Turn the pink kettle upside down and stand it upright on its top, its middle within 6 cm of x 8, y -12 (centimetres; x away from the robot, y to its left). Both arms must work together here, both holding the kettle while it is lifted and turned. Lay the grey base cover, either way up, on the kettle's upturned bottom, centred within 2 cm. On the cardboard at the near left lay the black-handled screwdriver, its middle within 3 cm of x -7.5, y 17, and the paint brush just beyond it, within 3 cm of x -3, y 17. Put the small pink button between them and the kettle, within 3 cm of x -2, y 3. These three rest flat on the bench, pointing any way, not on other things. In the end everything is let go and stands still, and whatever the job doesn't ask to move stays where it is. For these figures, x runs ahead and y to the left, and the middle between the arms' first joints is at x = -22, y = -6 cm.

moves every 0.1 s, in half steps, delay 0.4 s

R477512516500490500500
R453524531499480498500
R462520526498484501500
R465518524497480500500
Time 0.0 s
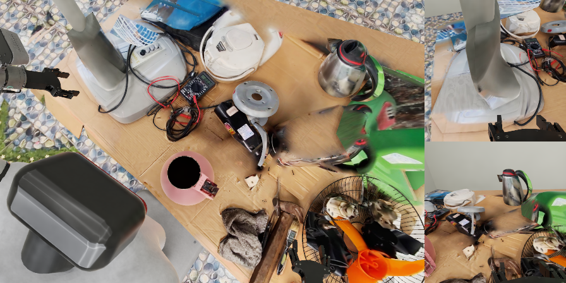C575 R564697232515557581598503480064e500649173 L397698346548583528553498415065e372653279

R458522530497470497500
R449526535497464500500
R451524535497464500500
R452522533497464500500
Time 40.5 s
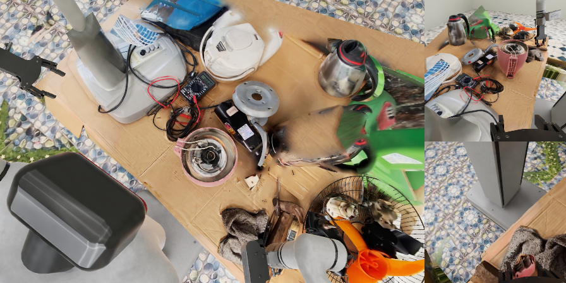C575 R528720223471595486490512599043e547625185 L404669332568571482474500403059e341595297

R435498541497514503490
R462498526500506503490
R460498523500508503490
R446498529497514503490e481534524
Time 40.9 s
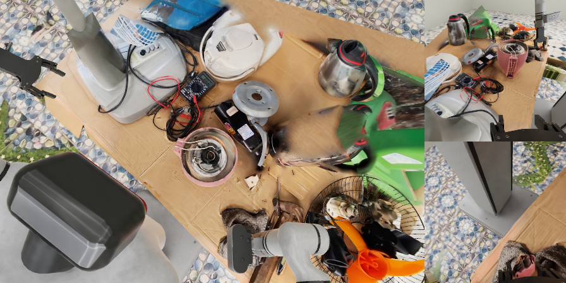C575 R518719230468594486499514599043e547629190 L404669332568571482474500403059e341595297

R433498538498514504490e476540531
R458498525498508501490
R457498523498508501490
R448500531498514501490
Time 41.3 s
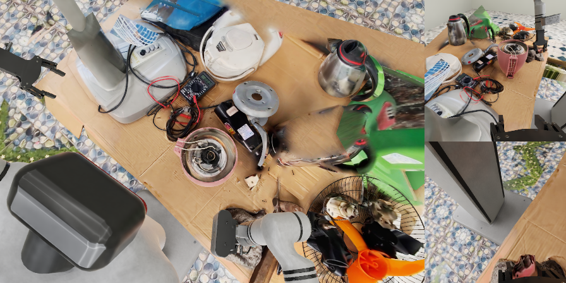C575 R508719236466593488509516598043e545634195 L404669332568571482474500403059e341595297

R433498538500514503490
R458498522500508503490
R457498523501508502490
R448502531499516498490
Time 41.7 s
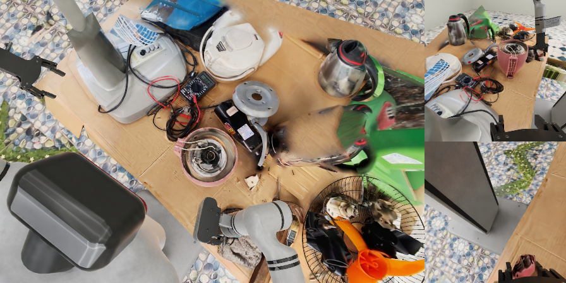C575 R498719242464593490518518597043e541639200 L404669332568571482474500403059e341595297

R433500538501516502490
R458500525501508502490
R459502526500508500490
R450504534500516497490
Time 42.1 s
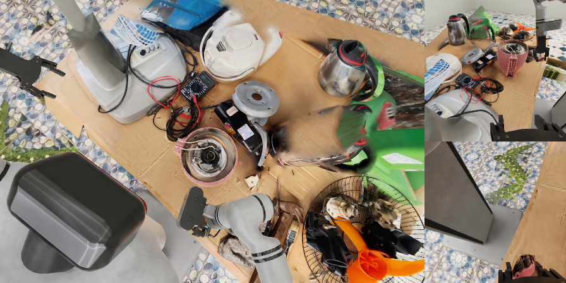C575 R488719248462592493528519594043e537644204 L404669332568571482474500403059e341595297

R435504541502516499490e452530530
R459502526503508500490
R462504529502510499490
R455510540502516496490
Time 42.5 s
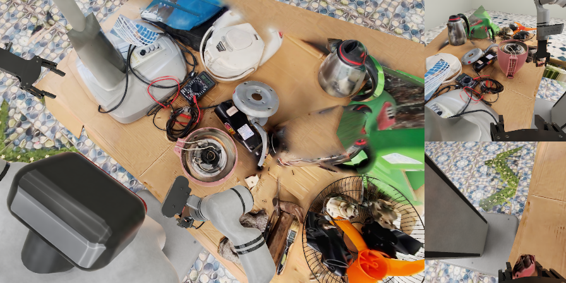C575 R479720254462593497538519591043e531648209 L404669332568571482474500403059e341595297

R442508549503516495490
R463504531503510497490e490498535
R468506537505508496490e496492542
R475516552504512489490
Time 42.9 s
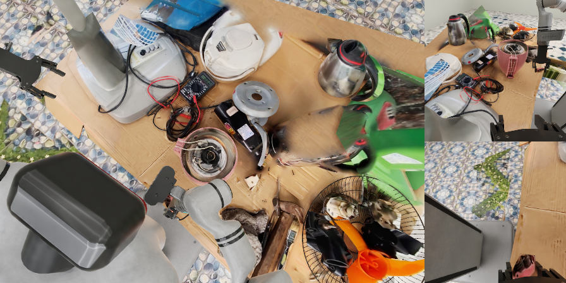C575 R470721261464593501547517586043e524652214 L404669332568571482474500403059e341595297

R460514562505514491490
R470506538503508495490
R479506541502506493490e491482552
R486514556502510490490e490474569
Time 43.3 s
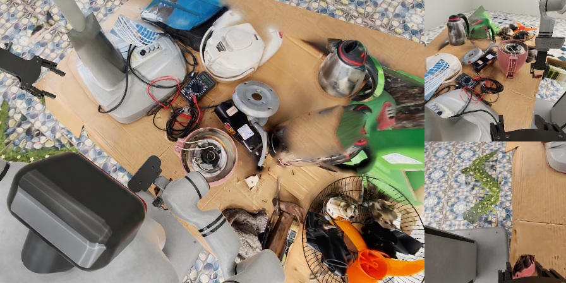C575 R462723269468595506557513581043e519653222 L404669332568571482474500403059e341595297

R484512562507508489490
R486508543504506492490
R492516530502502493490e498468551
R495522522e500470544
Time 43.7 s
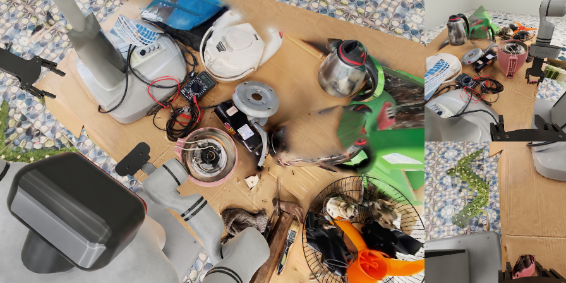C575 R457726279475596510564509576043e513652232 L404669332568571482474500403059e341595297

R501522520500502497490
R501518517500504497490
R498514510e496480527
R496510508500500497490
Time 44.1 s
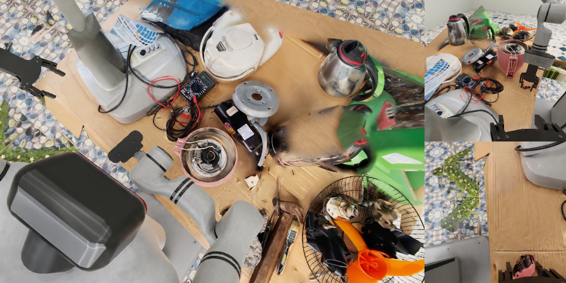C575 R455729288480597513568504573043e511647243 L404669332568571482474500403059e341595297

R502508509
R498508507
R497508505
R499508506502502499490
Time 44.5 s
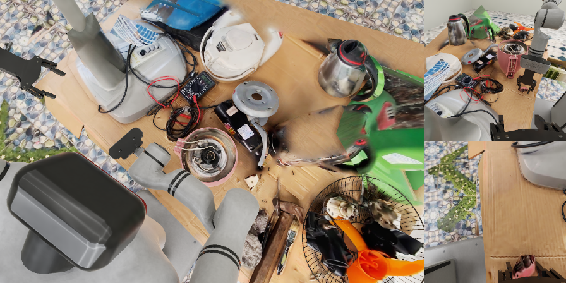C575 R455733291482597514569502572043e511643248 L404669332568571482474500403059e341595297

R499508506e497482518
R498504504e498480520
R501498504
R504500502
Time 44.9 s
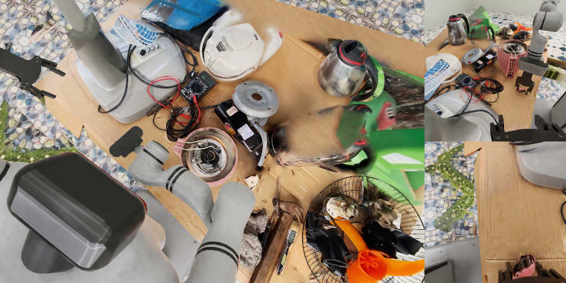C575 R455735292484598514569501572043e510641251 L404669332568571482474500403059e341595297

R503500500
hold
hold
hold
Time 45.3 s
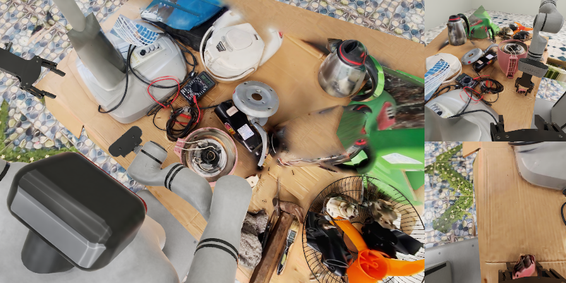C575 R455735293484598515570500572043e509638253 L404669332568571482474500403059e341595297

R500500500500500500515
R500500500500500500515
R500500500500500500513
hold
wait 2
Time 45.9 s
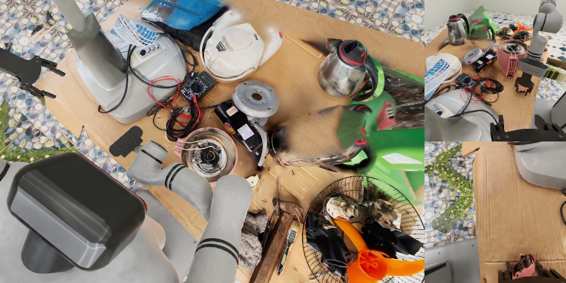C575 R455735293484598515570501572049e510638253 L404669332568571482474500403059e341595297

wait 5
R500464497500500500481
R501430494498500501481
R507446471496504508488
R515478443495508512500
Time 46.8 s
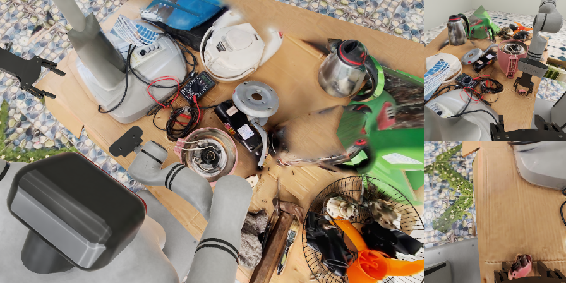C575 R455735293484598515570501572057e510638253 L404669332568571482474500403059e341595297

R521494428492510515500e566500463
R526496434492512515500e566500458
R533498436493514514500
R534500435493516514500
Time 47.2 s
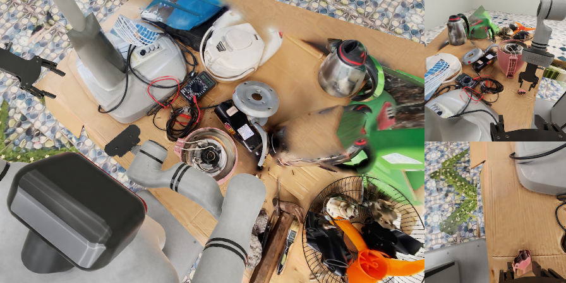C575 R454725288480597513571505571039e516636252 L404669332568571482474500403059e341595297

R542498441492518512500
R551496449492520509500
R556498448492520509500e548504405
R560498453495522507500e542504400
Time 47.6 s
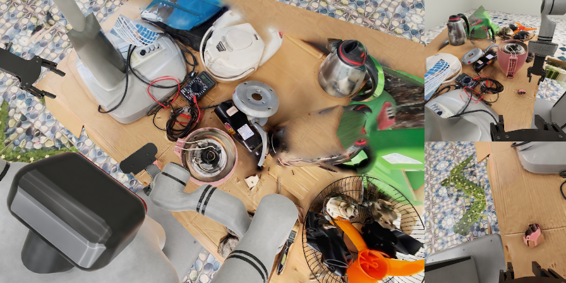C575 R459724274470595510575517564039e529636242 L404669332568571482474500403059e341595297

R565496456495526504500
R566494463497524503500
R542498478497514500500
R543498480499514498500
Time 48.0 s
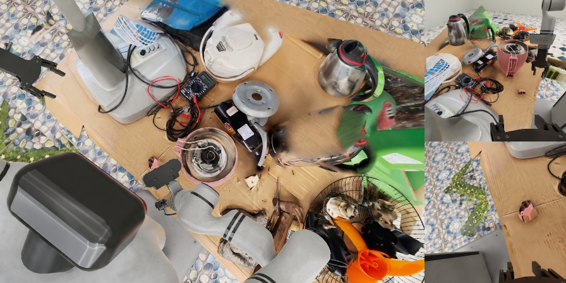C575 R468723263465593510581525553039e540636227 L404669332568571482474500403059e341595297

R555492478499520498500e513486429
R572494471499524496500e512480414
R542498478499516498500
R544498481500516497500
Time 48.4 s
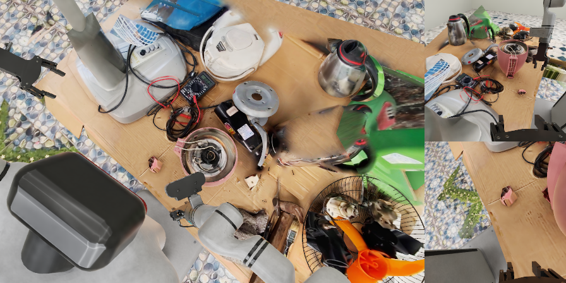C575 R479722257465593513587527541039e546633212 L404669332568571482474500403059e341595297

R558494483503520495500
R572496471501524492500
R543498483499514496500
R543498483501514494500
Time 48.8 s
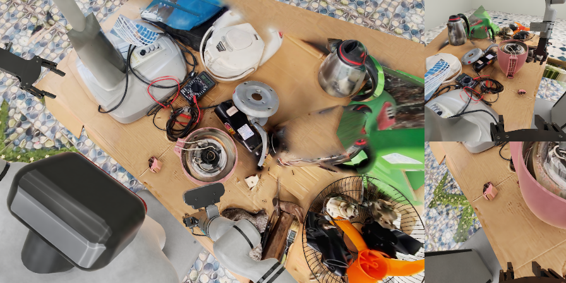C575 R489721252468593517592526530039e549630200 L404669332568571482474500403059e341595297

R557496478502520493500e486480436
R570498468502524490500e481476427
R566502463502524490500
R564502462502524490500
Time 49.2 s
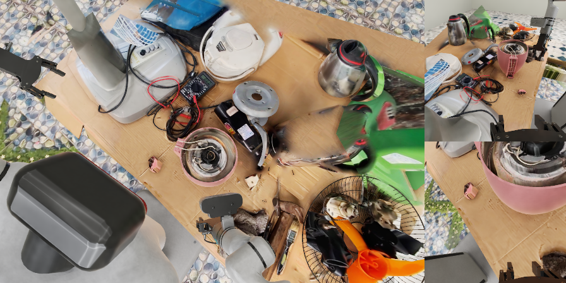C575 R500720249474594521596522518039e549624190 L404669332568571482474500403059e341595297

R566502460502524490500
R565502459504522492500
R564504455504522492500
R564506452502522490500e458480444
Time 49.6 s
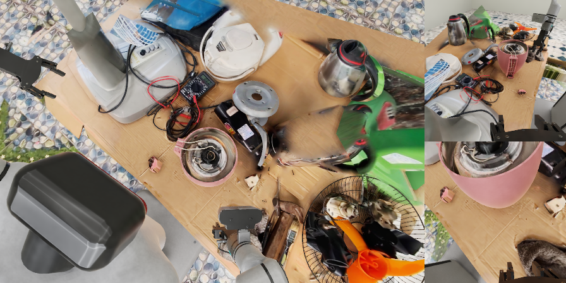C575 R513720243484595527599516503039e546619177 L404669332568571482474500403059e341595297

R537504469501512494500e469494463
R530506467502514496500
R545504463505518493500
R559508446502520490500
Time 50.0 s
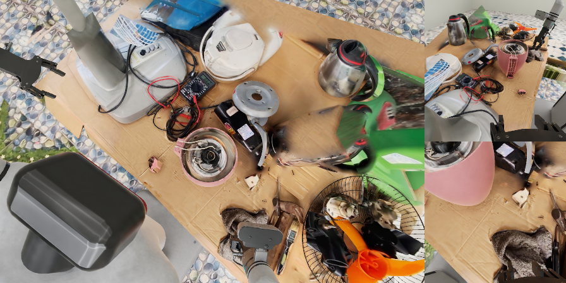C575 R526720236495595532599510488039e541613167 L404669332568571482474500403059e341595297

R536504468501512494500
R531502466502512496500
R543502458508514494500
R548506445505516493500
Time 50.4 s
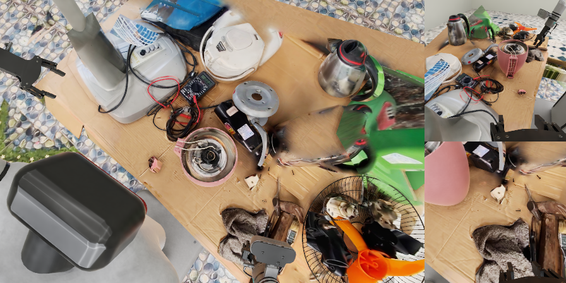C575 R535721229503594534597506477039e535610160 L404669332568571482474500403059e341595297

R532502463502512496500
R525504474503508497500
R524508475505508496500
R520510471503506497500
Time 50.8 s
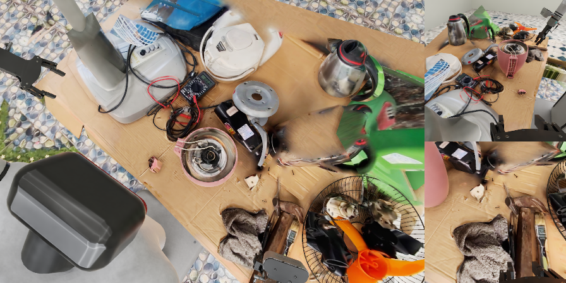C575 R543722221510592537595503468039e531606156 L404669332568571482474500403059e341595297

R515508480502504499500
R514506483502504499500
R512504490
R508504488502502499500
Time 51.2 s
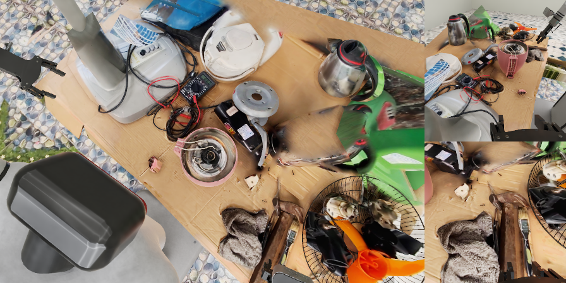C575 R549723215514591538593501462039e529604154 L404669332568571482474500403059e341595297

R508502494e493502495
R505504491500504500500
R506502492501508502500
R508504491
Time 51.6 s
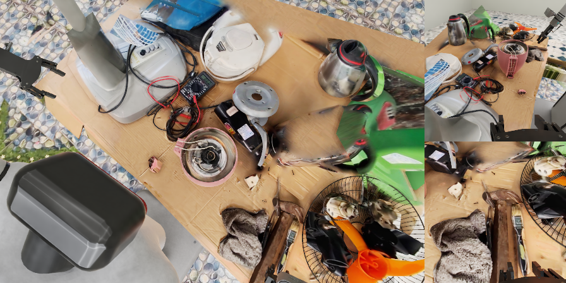C575 R551724212516591539592501460039e529604154 L404669332568571482474500403059e341595297

R504504492
R503500497
hold
hold
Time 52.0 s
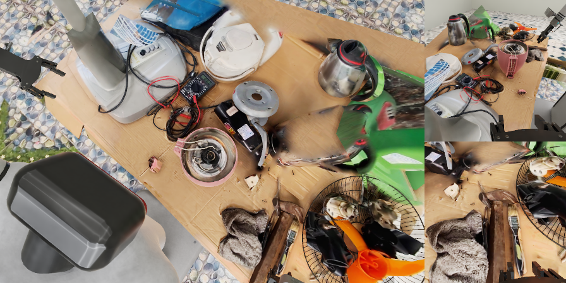C575 R552724211517590540591501458039e529604154 L404669332568571482474500403059e341595297

hold
R504516505500500497500
R507534512
R499526508
R499522511502498499500
R504526507
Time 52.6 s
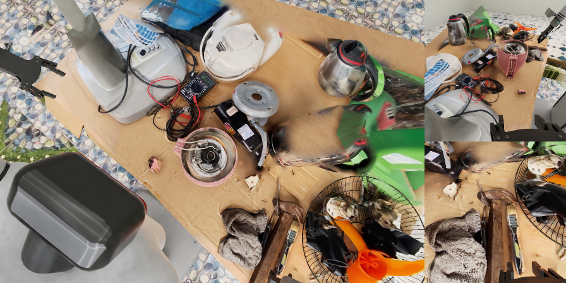C575 R553725211518590540591501458039e529604154 L404669332568571482474500403059e341595297

R502526509
R502514509
R499512506
R501514504
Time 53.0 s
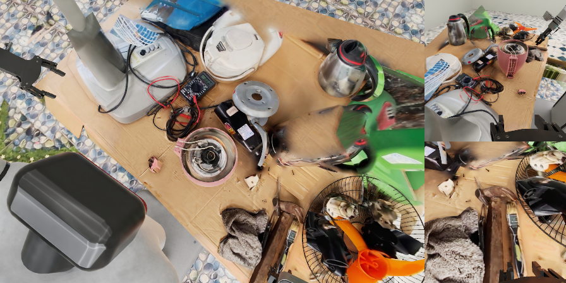C575 R554730212519590540591500458039e528610155 L404669332568571482474500403059e341595297

R498514504
R499512506
R500512503
R501510504
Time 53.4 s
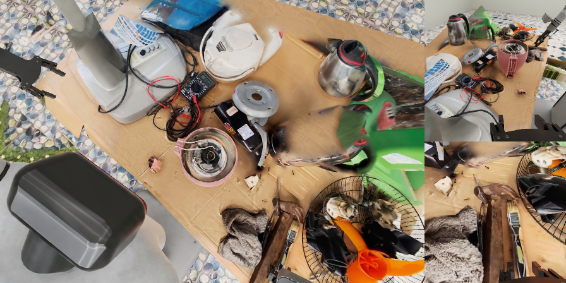C575 R555734213519590540591500458039e529614156 L404669332568571482474500403059e341595297

R500510503
R498510501
R495510497
R500500500500500500500
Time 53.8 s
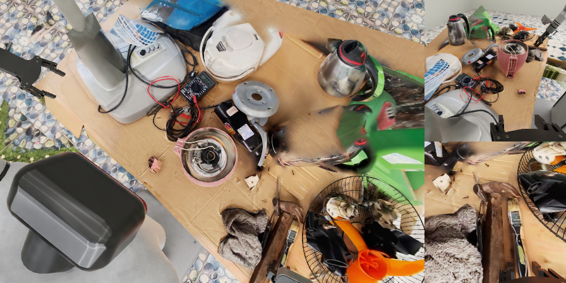C575 R555736214519590540591500458039e529616157 L404669332568571482474500403059e341595297

R500500500
R498498494
R499492498
R500496497
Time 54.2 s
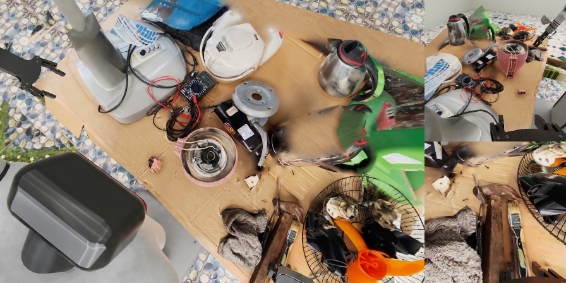C575 R555736215519589541591500458039e529616157 L404669332568571482474500403059e341595297

hold
hold
hold
R497504497497500503500
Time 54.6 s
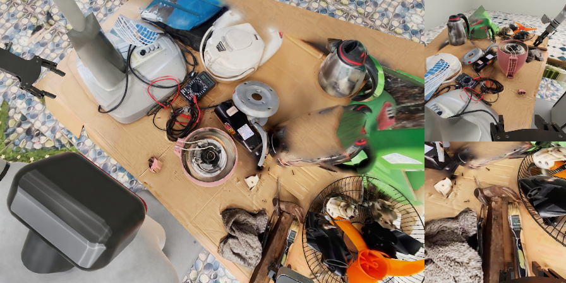C575 R555735215519589542591500459039e529615157 L404669332568571482474500403059e341595297

R496508495496498501500
R499506498
R500506500
R500508497
R500506500
hold
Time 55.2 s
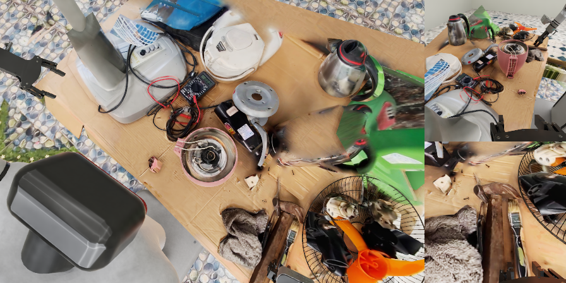C575 R555735214518590540591500459039e530615157 L404669332568571482474500403059e341595297

R499504498
R497504497
R497504497
R497504497
